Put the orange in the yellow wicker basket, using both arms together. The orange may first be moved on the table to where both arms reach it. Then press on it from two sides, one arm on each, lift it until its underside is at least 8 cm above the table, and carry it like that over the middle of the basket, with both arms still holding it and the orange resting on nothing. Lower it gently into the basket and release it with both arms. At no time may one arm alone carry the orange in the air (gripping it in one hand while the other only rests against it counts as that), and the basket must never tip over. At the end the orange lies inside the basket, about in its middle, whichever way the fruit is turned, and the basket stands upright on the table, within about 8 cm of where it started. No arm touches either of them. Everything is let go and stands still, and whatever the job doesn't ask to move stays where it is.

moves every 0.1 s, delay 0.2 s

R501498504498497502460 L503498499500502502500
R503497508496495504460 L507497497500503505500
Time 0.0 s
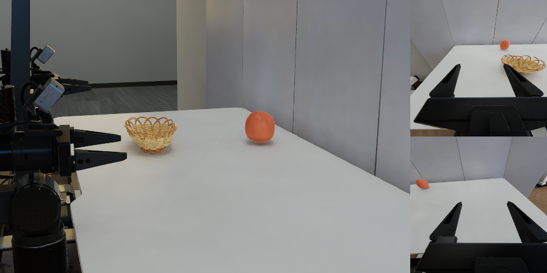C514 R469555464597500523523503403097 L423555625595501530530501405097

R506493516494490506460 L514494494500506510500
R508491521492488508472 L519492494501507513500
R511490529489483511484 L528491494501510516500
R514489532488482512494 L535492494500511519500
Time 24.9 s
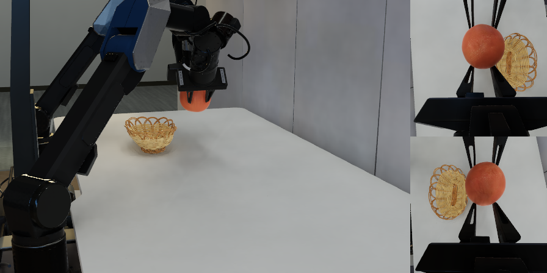C514 R493557582489570571598498517036 L490559598514574434402502481037

R461497502 L462491495
R461499501500498500500 L462493495500501499500
R465500502 L466493496
R470500502 L471494496
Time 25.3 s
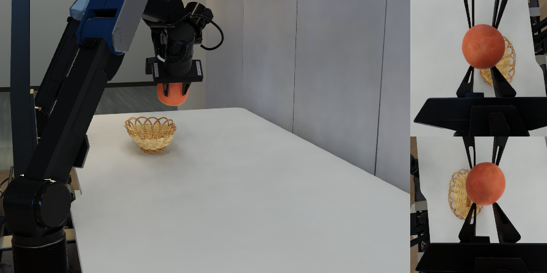C514 R480554581489571570598498518036 L477557597513575435402500480037

R479500502 L480495497
R484500502 L484495497
R492501503 L493496497
R497501503 L498496497
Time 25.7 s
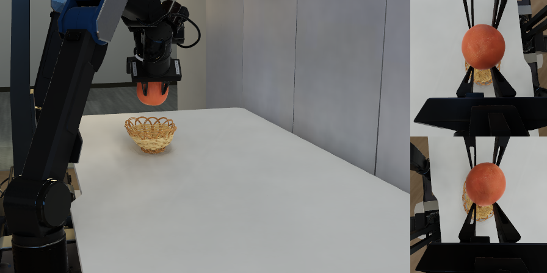C514 R469553581488571569598498519036 L466556596512575435402499481037

R501502503 L501497498
R501502503 L501497498
R501502503 L501497497
R500502503 L501497497
R501502503 L501497497
R501502503 L501497497
R500502503 L501497497
R501502503 L501497497
R501502503 L501497497
R501502503 L501497497
R501502503 L501497497
R501508503 L501503498
R500513504 L501508498
R500524504 L502517498
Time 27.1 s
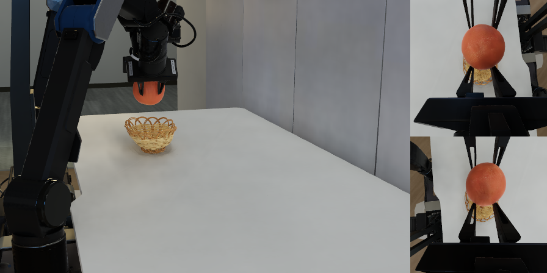C514 R468553581488571570598498519036 L465556596513575435402500481037

R500530504 L501524498
R500535503 L500528498
R499536503 L500529498
R499532503 L500526497
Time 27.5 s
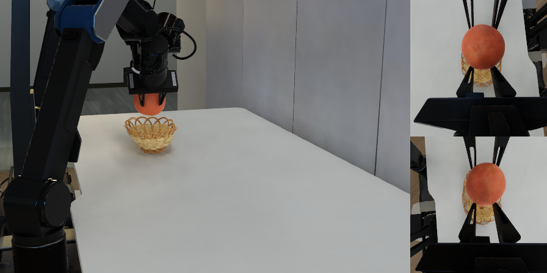C514 R468561581488570570598498519036 L465564597514575436402501480037

R500529502 L500523497
R500522502 L500516496
R500517502 L500510496
R500512502 L500505496
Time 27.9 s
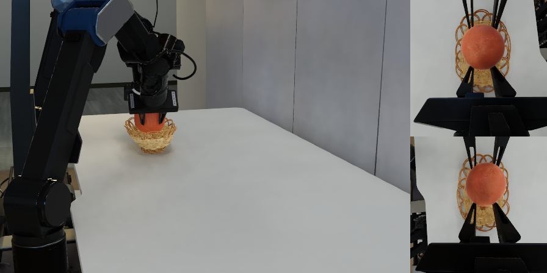C514 R468572581488570570598498519036 L465574597513576436402501480037

R500510502 L500503497
R500507502 L500500496
R500505502 L501498496
R500504502 L501498496
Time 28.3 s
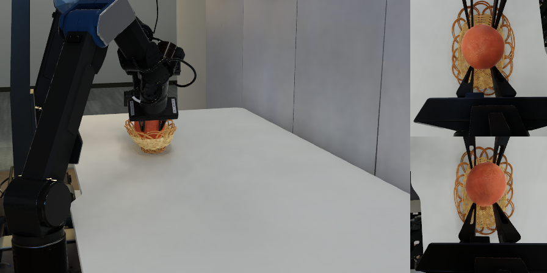C514 R468575581488570570598498519036 L464577597513576436402501480037

R500504502 L501498496
R500504502 L501498496
R500504502 L501498497
R500504502 L501498497
R501504502 L501498496
R500503502 L501498496
R500503502 L501498497
R500503502 L501498497
R500504502 L501498496
R500503502 L501498496
R501502498500500500524 L500496501498500500523
R502501494500500500524 L499495505498500499523
R503496488499500500514 L499490511498499499514
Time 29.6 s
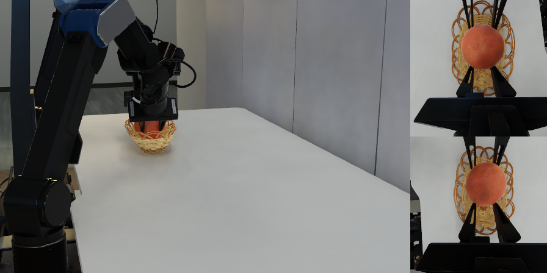C514 R468575581488570570598498519041 L464577597513575436402501481041

R507494480497501501500 L498489519
R510485475497502501500 L498481524
R512480471497503500500 L498476527
R514475466498503500500 L498470532
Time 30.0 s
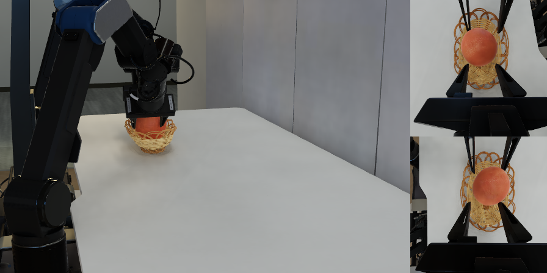C514 R466571580485569571598498522059 L463572599513573433402501482060

R513472462 L497468536
R513479466497503500500 L497476532
R511486472497503500500 L498485528501498502500
R509495483497502500500 L499494517
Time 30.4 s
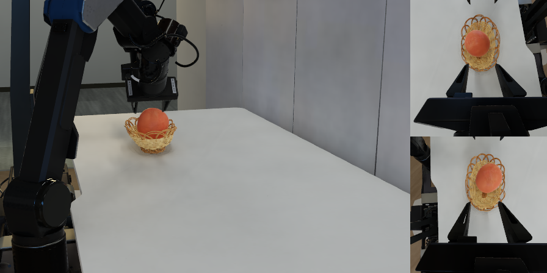C514 R468560569486569571598498522059 L462560609514573433402503482060

R508503489497502501500 L500500510
R507507493497502501500 L499503505
R507507494497502501500 L499503505
R507507494497502500500 L499503505
